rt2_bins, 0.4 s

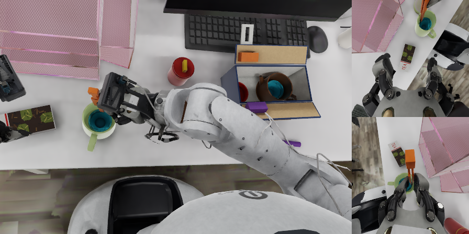R 338 181 145, 22 81 -54, 96 -27 0, 12. L 299 351 193, 29 -50 -82, -87 -50 0, 88. Camera 151 189 851, 20 -24 -95, -4 -97 24

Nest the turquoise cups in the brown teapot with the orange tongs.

0 127 128 147 127 129 128 255 128 128 128 128 128 128 68
